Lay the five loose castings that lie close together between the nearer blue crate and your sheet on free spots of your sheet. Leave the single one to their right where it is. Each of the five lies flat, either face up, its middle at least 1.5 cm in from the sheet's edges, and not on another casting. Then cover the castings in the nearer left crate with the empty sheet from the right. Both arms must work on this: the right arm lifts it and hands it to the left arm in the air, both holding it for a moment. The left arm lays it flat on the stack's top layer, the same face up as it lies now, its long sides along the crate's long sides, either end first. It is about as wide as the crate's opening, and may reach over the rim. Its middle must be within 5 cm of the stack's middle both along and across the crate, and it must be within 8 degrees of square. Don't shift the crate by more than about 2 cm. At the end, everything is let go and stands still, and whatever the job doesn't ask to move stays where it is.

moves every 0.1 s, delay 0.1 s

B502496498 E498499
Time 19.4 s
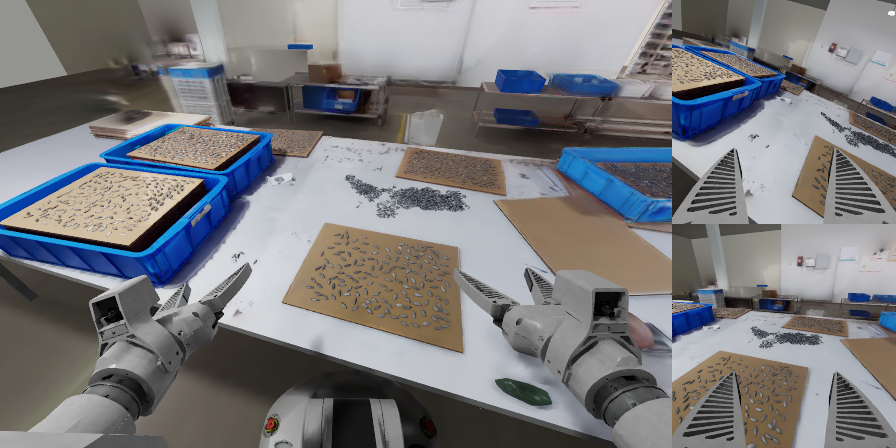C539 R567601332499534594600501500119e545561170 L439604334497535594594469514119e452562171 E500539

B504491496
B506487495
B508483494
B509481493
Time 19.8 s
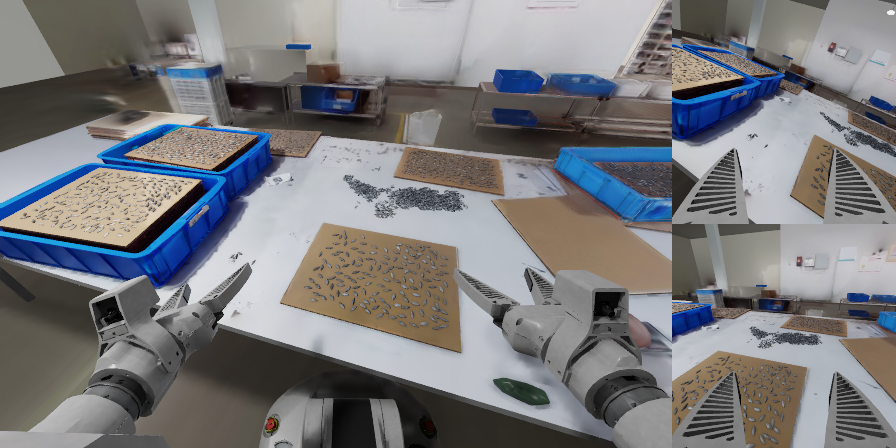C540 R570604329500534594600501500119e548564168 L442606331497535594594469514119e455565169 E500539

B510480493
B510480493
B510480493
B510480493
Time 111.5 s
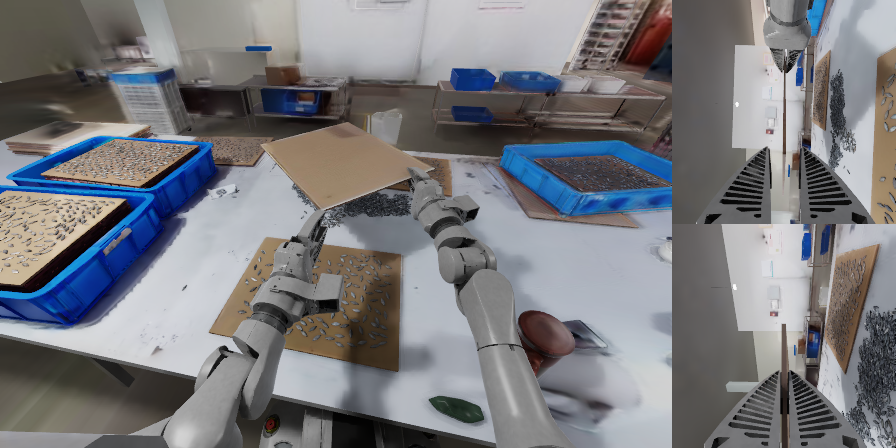C539 R550594421489496599498600504007e548601253 L491597370529496596504600503039e398581255 E500539

L507500517
L505500514
L505503515
L504502515
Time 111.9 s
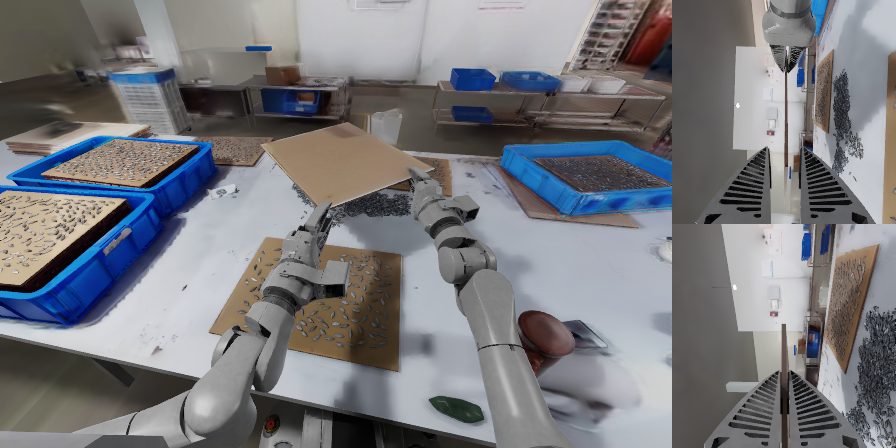C539 R550594421489496599498600504007e549601253 L493596377529496596504600503039e401582259 E500539

L503501512
L502502508
L502503507
L502503507
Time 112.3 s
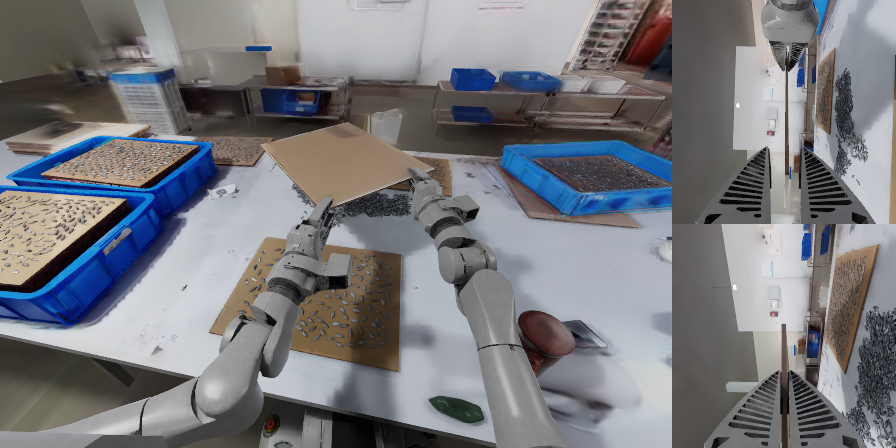C539 R550594421489496599498600504007e549601253 L495596381529495595504600503039e403583262 E500539

L502503507
L502503506
L502503506
L502503507
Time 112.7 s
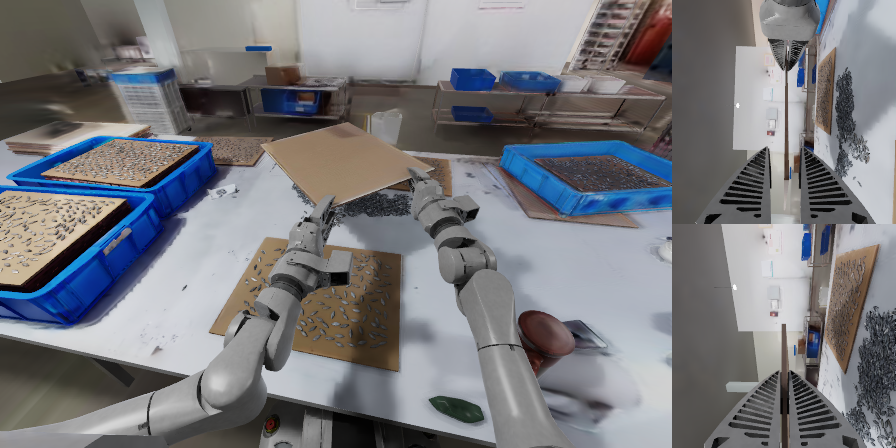C539 R550594421489496599498600504007e548601253 L495596383529495596504600503039e403583263 E500539

L501503505
L500503503
L500503501
L500503501
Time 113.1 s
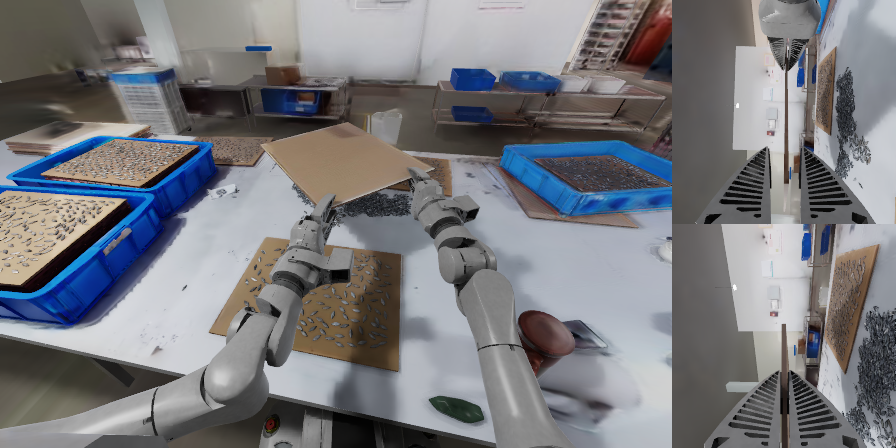C539 R550594421489496599498600504007e548601253 L496596384529495596505600503039e404583264 E500539

L500503501
L500503501
L500503501
L500503501
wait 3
